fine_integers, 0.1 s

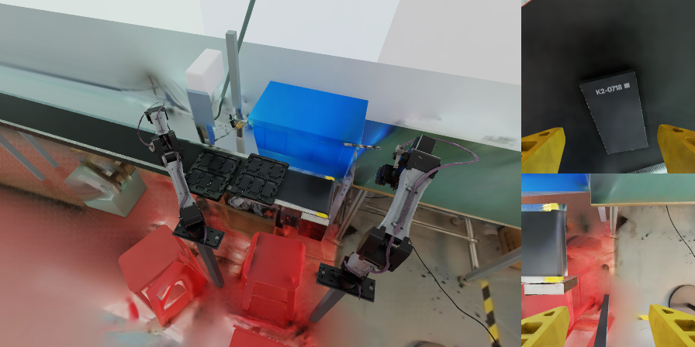R 272 -353 307, 45 1 -89, 1 -100 -1, 58. L 378 652 42, 4 -1 -100, 43 90 1, 69. Camera -375 -95 1023, 59 20 -78, 32 -95 0
27169,-35258,30727,-30462,-41,-7171,5758,37833,65193,4152,6927,30258,-33,6889

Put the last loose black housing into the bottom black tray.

27172,-35273,30728,-30473,-34,-7153,5812,37228,65287,2983,6392,30504,-313,6952
